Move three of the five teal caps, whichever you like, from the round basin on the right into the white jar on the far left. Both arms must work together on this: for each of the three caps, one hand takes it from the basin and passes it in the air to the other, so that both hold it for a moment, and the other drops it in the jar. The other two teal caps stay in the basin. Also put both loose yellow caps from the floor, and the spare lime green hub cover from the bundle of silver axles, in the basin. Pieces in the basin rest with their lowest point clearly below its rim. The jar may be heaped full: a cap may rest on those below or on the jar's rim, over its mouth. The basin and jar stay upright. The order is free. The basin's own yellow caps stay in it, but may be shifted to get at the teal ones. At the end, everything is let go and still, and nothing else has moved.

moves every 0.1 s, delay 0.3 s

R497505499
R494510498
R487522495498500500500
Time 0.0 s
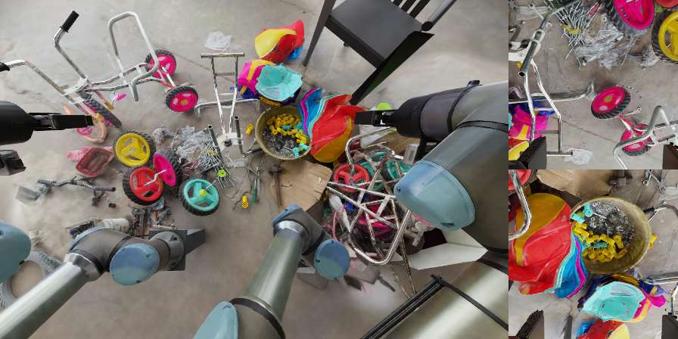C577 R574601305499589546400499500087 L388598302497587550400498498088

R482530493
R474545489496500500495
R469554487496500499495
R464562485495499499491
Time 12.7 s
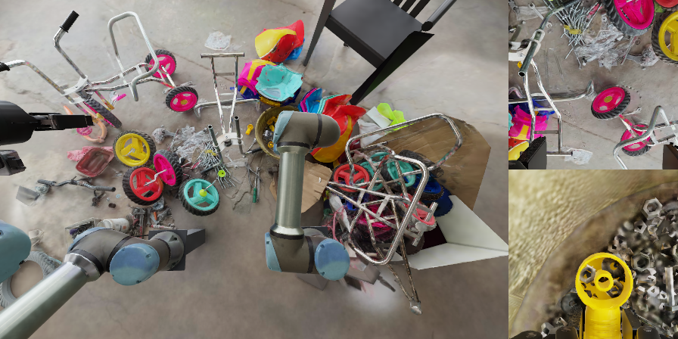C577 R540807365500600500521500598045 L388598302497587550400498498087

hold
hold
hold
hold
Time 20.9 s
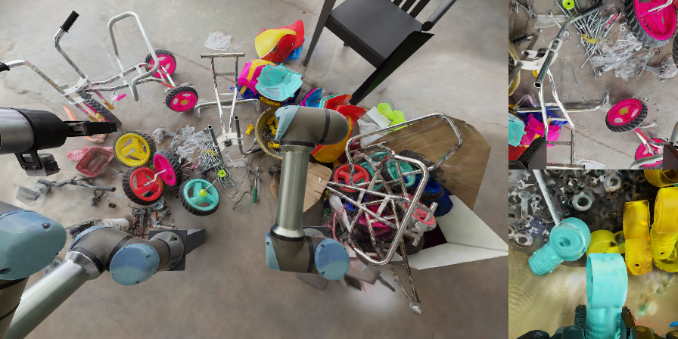C577 R578778355548584474557492582026 L399615303507589545400508499087

R440465463500487531490 L542564503494501489500
R441471467502487531490 L542564503495501489500
R443474470503487531490 L543563503494501489500
R442478471505487532490 L542564503494502489500
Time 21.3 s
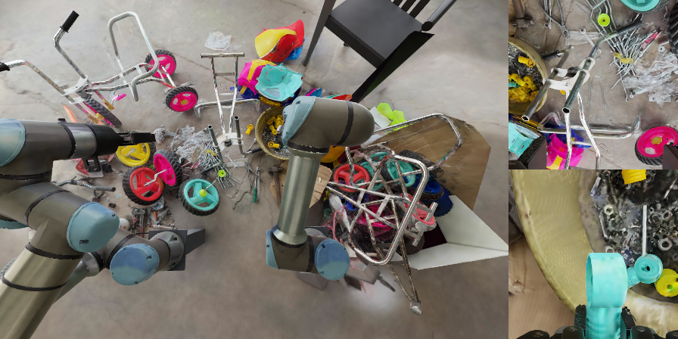C577 R558764342516596477542514590026 L414637304520590539402522499087

R440479471506486531490 L542563503494502489500
R436481470508486531490 L542564503494501489500
R434482471509486531490 L542563502494501489500
R432482470510488531490 L542564502494501489500
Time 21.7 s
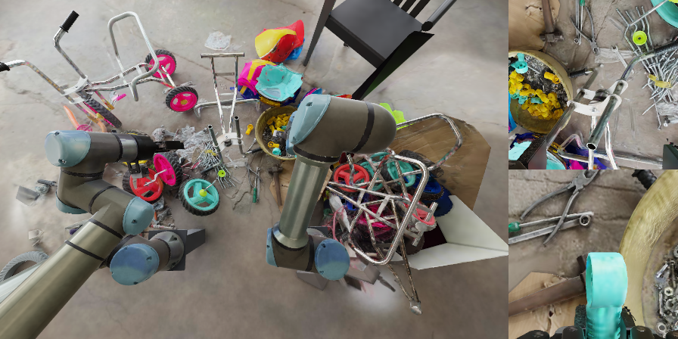C577 R537756330480596482519522596026 L429660305533589532406535499087

R433482470511488531490 L542564502494502490500
R440484473511490527490 L543564503493501489500
R447487476510492524490 L544563503493501489500
R463491483507495516490 L545561503493501489500
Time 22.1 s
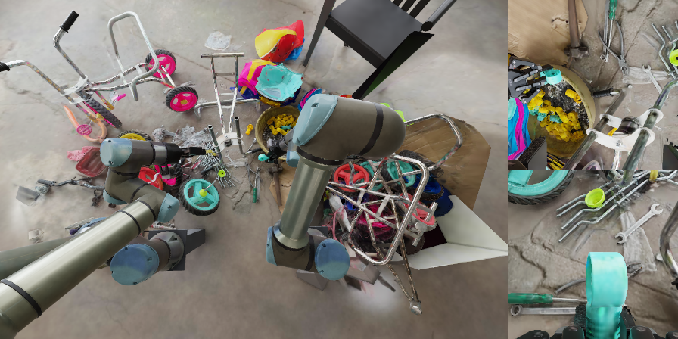C577 R513749320448584487496513599026 L445683306546585526412548497087

R473493487505496512490 L547559504494502489500
R487497494502498505490 L548558505494502489490
R493499497 L549557505494501490490
L546550505495501491485
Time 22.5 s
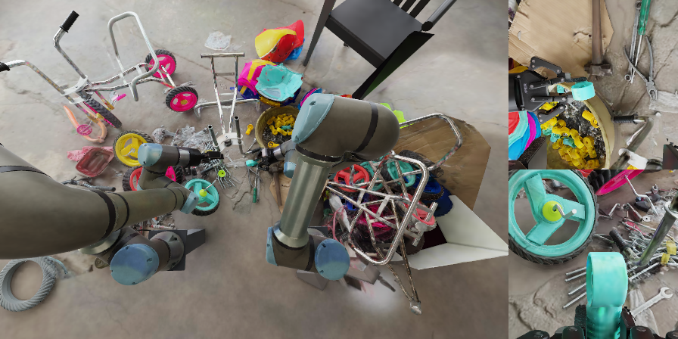C577 R498746313430571490486501599026 L461705308557580518420559494087

L541543504495501492494
L530531503497501494493
L523523502497501496500
L512511501
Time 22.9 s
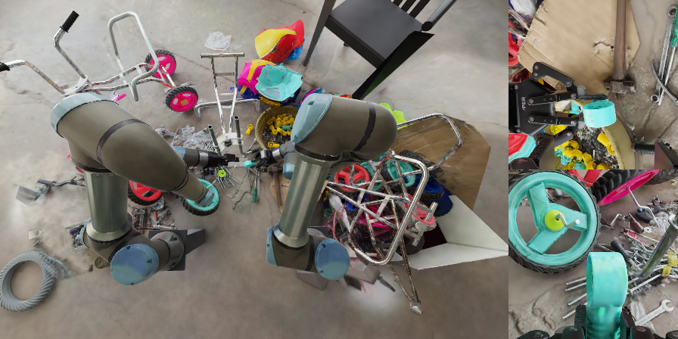C577 R496746312429569490486500599026 L477723310567573512427568491073

L505505500
hold
hold
L504505500497497499500
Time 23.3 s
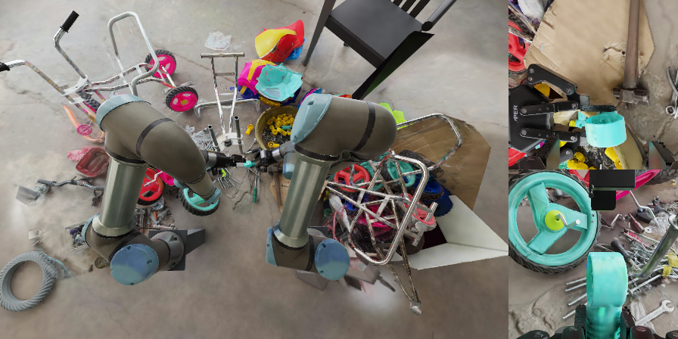C577 R496746312429569490486500599026 L483729311570571510430570490070

L507509501494494499500
L509512502492492499500
L508511502495494499500
L507510501497496499500
L507508501498498500500
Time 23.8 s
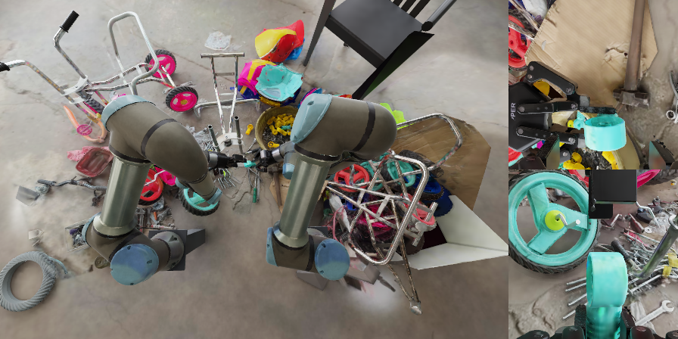C577 R496746312429569490486500599026 L485731311570571510431570482070

L506507501497498500500
L506507501497498500500
L505507500498498499500
L505505500499498500500
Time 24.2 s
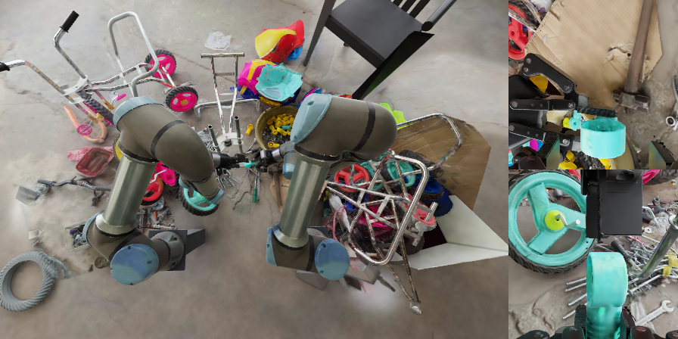C577 R496746312429569490486500599026 L487734311570571510432570476070

L504505501
L504503501499499500500
L503504501499500500491
L503503500499500500491
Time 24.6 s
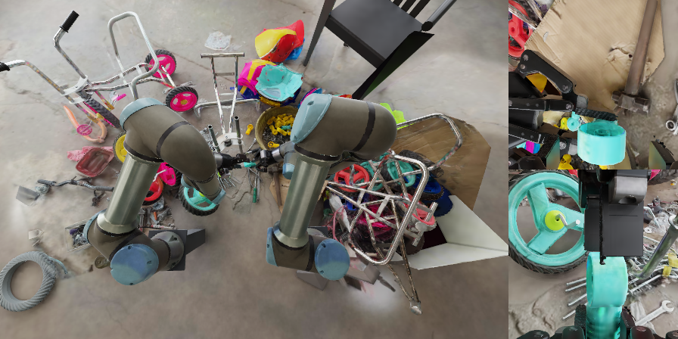C577 R496746312429569490486500599026 L489736311570571510433569473070

L503504500500500500491
L503503500
L503503500
L503503500
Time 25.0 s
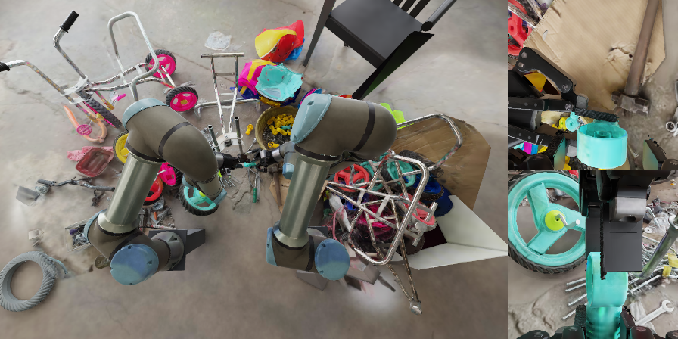C577 R496746312429569490486500599026 L490737312570571510433569473061

L503503500
L502502500
L502502501
L502502500
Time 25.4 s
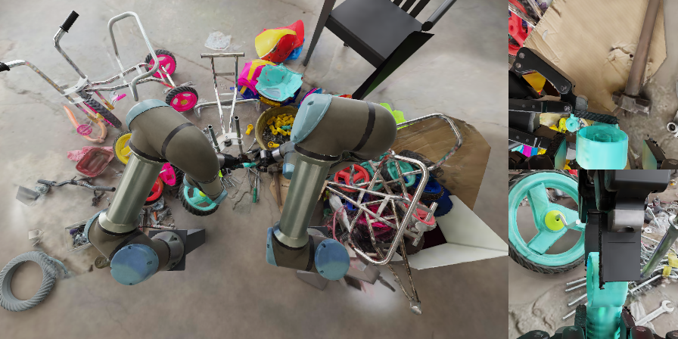C577 R496746312429569490486500599026 L491738312570571510434570473061

L503502500
L502502500
L502502501
L502503501
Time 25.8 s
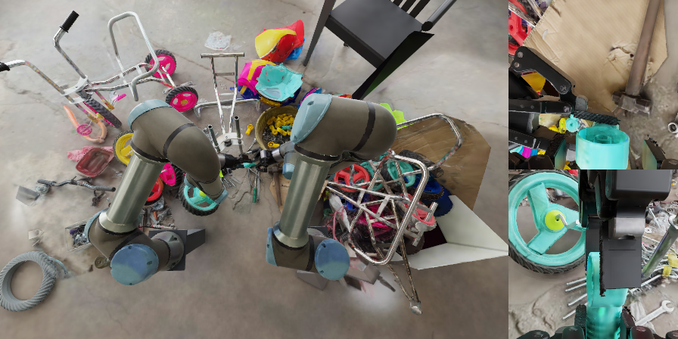C577 R496746312429569490486500599026 L491739312570571510434570473061

L502503500
L502503500
L501501500500500500460
L501500500500500500460
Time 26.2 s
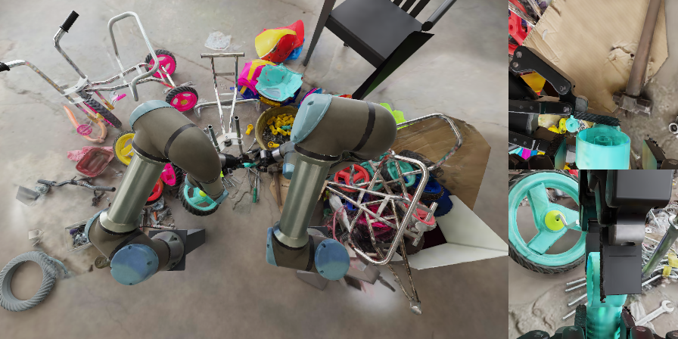C577 R496746312429569490486500599026 L492740312570571510434570473061

L500500500500500500460
L500500500500500500460
L500501499500500500460
L500501499500500500460
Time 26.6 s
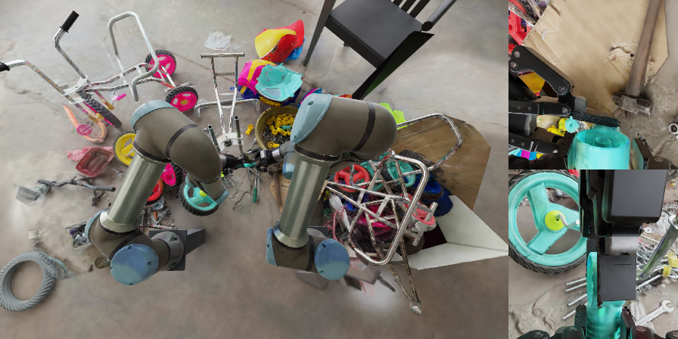C577 R496746312429569489486500599026 L493740312570571510434570473042

L500501499500500500460
hold
hold
hold
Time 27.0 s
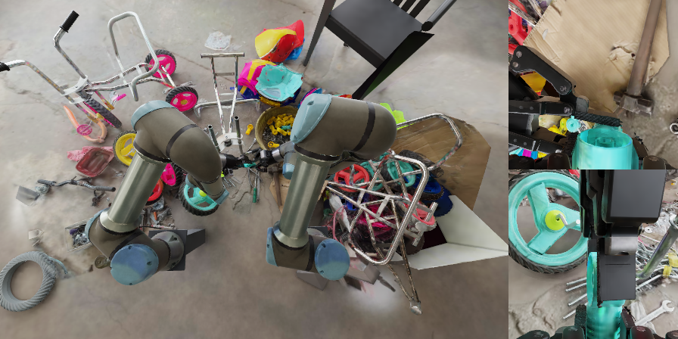C577 R496746312429569489486500599026 L492740312570570510434570473042

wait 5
R500499500501500500518
R500499500501500500518
R500499500500500500518
R501500500500500500511
hold
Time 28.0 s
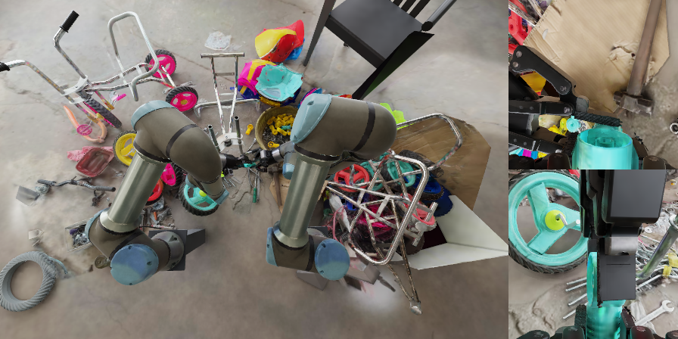C577 R496745312429569490486500599033 L493740312570570510434570473042

hold
hold
hold
hold
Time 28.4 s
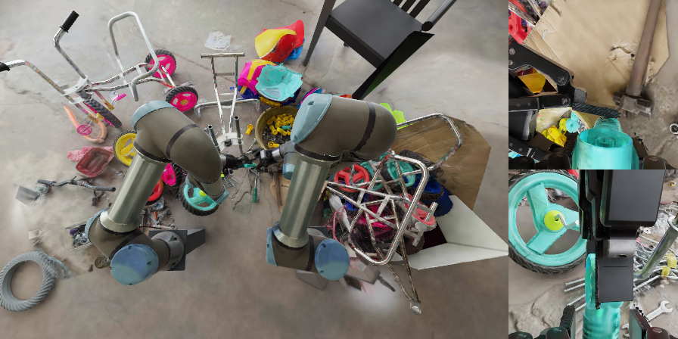C577 R496745312429569490486499599044 L493740312570571510434570473042

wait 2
R506493500 L492492499
R512486501 L484485498
R510486501506495499500 L468473497
R503493500512490499500 L458468495
R493500498522482498500 L441470492500500503490
R489502497527477497500 L431477489500501506490
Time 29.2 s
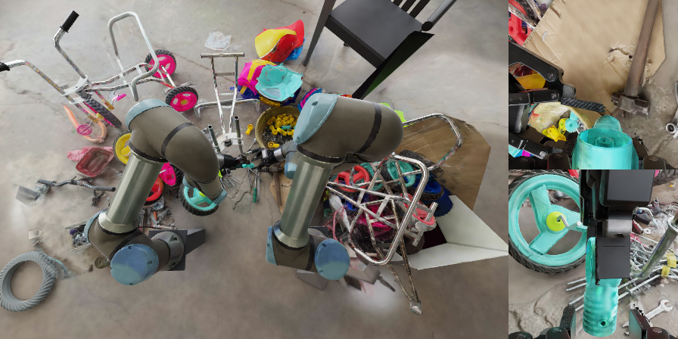C577 R499742312429570490485499599044 L488736311570571510433570473042

R482506495532471496505 L424486488500501508490
R479509493533469495505 L423491487501501507490
R476510492534467495507 L423494487501501507490
R477509492534467494500 L423495486501501508490
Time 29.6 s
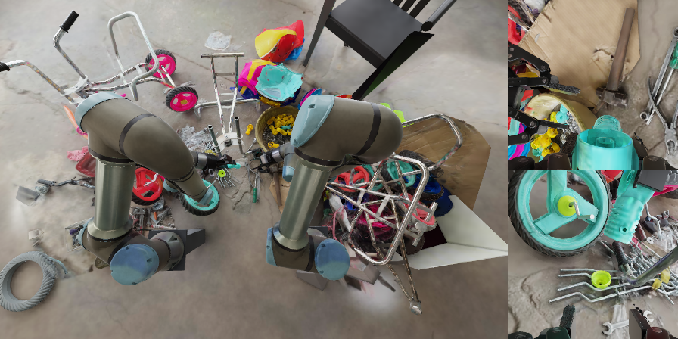C577 R496743311434575494459470586044 L464727307566575509429565473042

R477509492533465493500 L423494487500501508490
R477509492532465492500 L423495487500501508490
R477510492531464491500 L422495487501502507490
R477510492530464491500 L422496486501502508490
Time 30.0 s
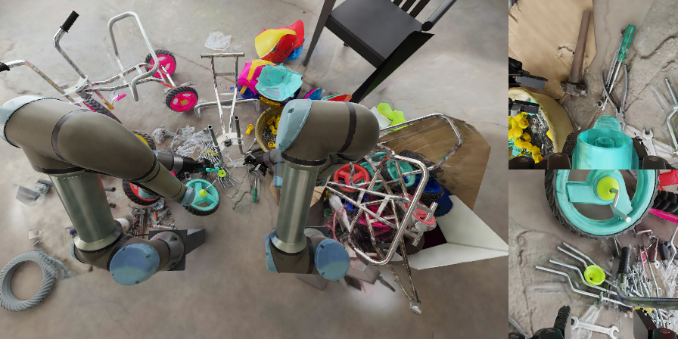C577 R488746309440580501428446544051 L437726301558581508423558474042

R478511493529463490506 L422497485501502508490
R478510494528463489506 L423498484500501508490
R480511495528463488508 L423500483500501508490
R480511495527463488500 L423501482500501508490
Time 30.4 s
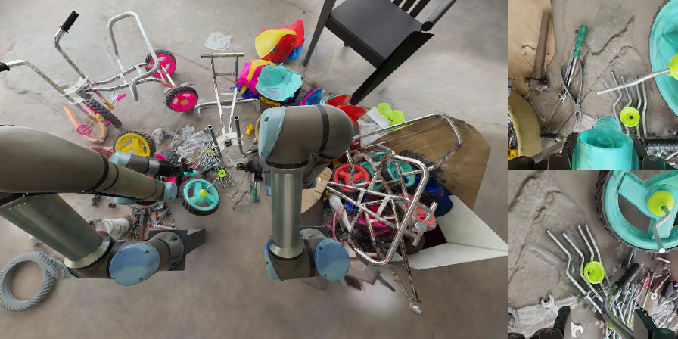C577 R480750306448585508415449486051 L409725296550586506417550476042

R481512496526462487500 L423503480501502509490
R481512497525461486500 L423504479501502509490
R482513497524461485500 L424506477500502509490
R482514498523461484500 L424507477500501508490
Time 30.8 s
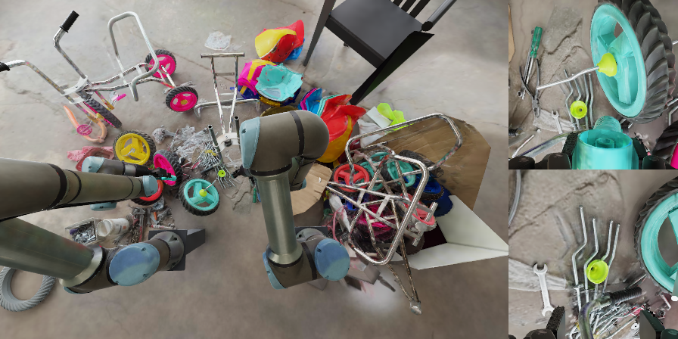C577 R473754304456589515428476435059 L381725289542591505412542477042

R481516498521463484505 L425509475500502508490
R479519499519465485505 L426511473500502508490
R470537501511479491505 L427514471499502508490
R461554504504491496500 L428515470499501508490
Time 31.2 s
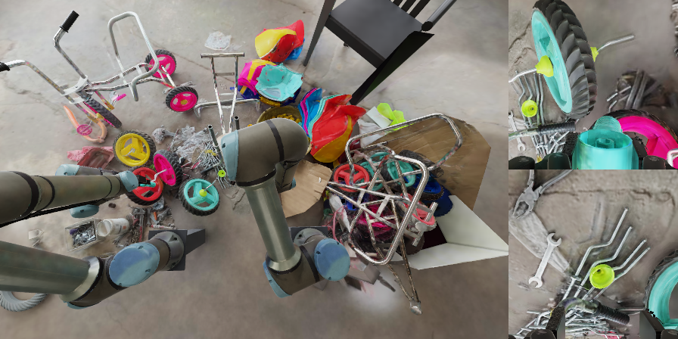C577 R467759303465591522467510406059 L354728280532595505408532479042

R463562509 L429518468499501508490
R472558511 L430518467500501508490
R483544510 L431521465500502508490
R487533507 L432522465500502508490
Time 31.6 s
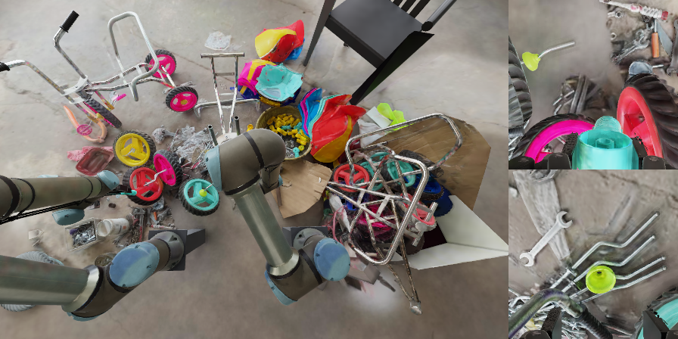C577 R455775305468592524486521403064 L328733269523597503404523481042

R494516503 L434525463499502508490
R497507501 L434525462499501508490
L436526461499501508490
L437526462499502508490
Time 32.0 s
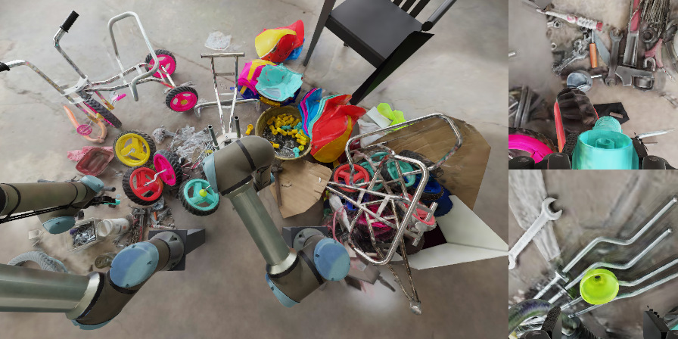C577 R450788308468592524486521403064 L304742257513599502402513483042

L447523467499502506490
L454519472499501505490
L469513480500500504490
L477509486500501503490
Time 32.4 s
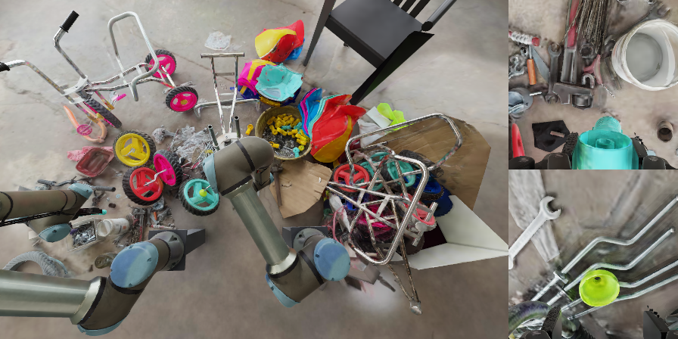C577 R450788308468592524486521403064 L282751243504600500401504485042

L489504493
L494501497
hold
hold
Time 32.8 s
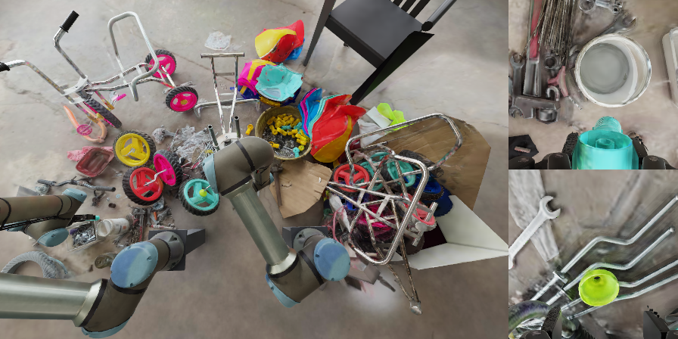C577 R450788308468592524486521403064 L273755238501600500401501486042

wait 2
R499505501 L499503495
R497509502 L498507490
R496513504 L499510486
R496512504 L499510486
R498508502 L499506491
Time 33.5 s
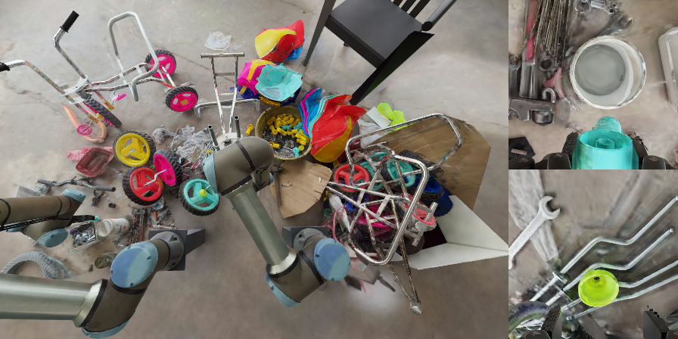C577 R449790308468592524486521403064 L273756236500600500401500486042

R497509502 L500508492
R497512503 L499510494
R495516504 L499514491
R496516504 L499514491
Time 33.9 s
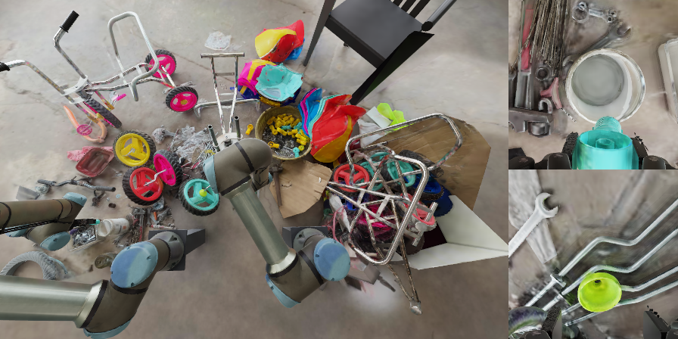C577 R448793309468592524486521403064 L273758232500600500401500486042

R495515504 L500514491
R496515504 L500513492
R496512503 L499513495
R497510502 L499514497
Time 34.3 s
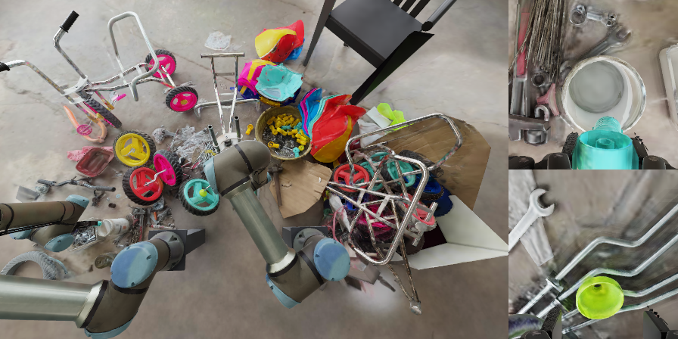C577 R447799311468592524486521403064 L273763229500600500401500486042

R497508502 L499514499
R498508502 L500514499
R498507502 L499512500
R498507502 L499511500
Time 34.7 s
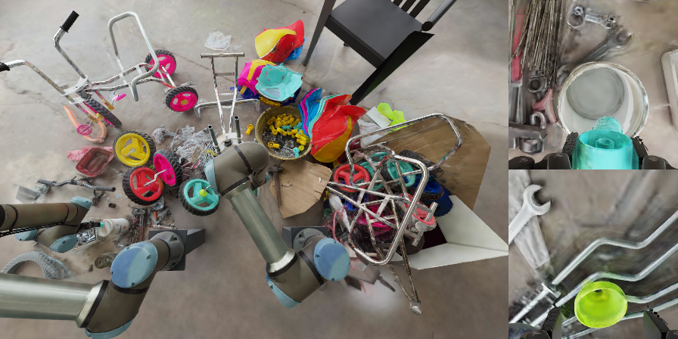C577 R445803311468592524486521403064 L273768228500600500401500486042

R498506502 L499509500
R498505501 L500509500
R499504501 L500508500
R499503501 L499506500
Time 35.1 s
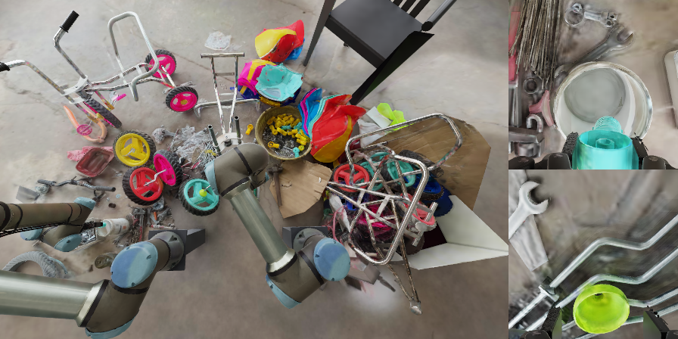C577 R444805312468592524486521403064 L273772228500600500401500486042

R499504501 L499505500
R499504501 L499505500
R499504501 L500506500
R499503501 L499505500
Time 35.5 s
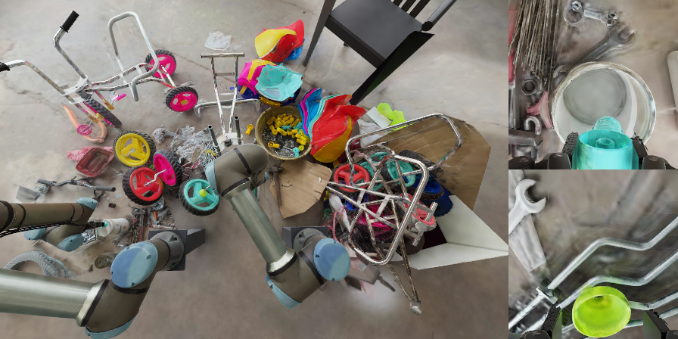C577 R444806312468592524486521403064 L273774228500600500401500486042

R499503501 L500505500
R499503501 L499504500
R499503501 L500504500
R499503501 L499503500
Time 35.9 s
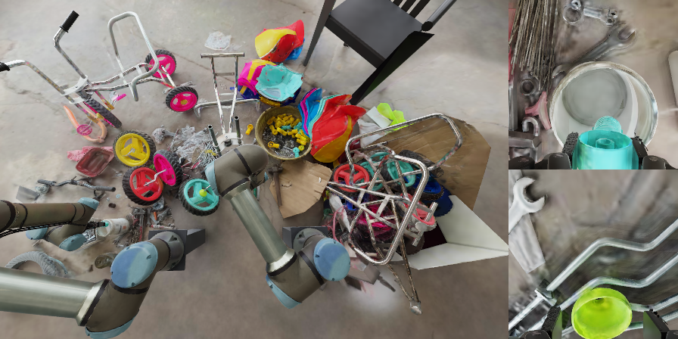C577 R444808313468592524486521403064 L273776228500600500401500486042

R499503501 L500503500
R500502501 L499503500
R500502501 L500503500
R500502501 L499503500
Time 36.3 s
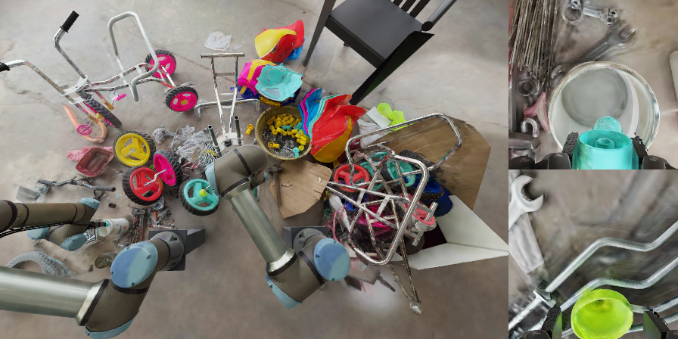C577 R443809313468592524486521403064 L273777228500600500401500486042

R499502501 L500503500
R499502501 L499504500
R499502501 L500504500
R500503501 L499503500
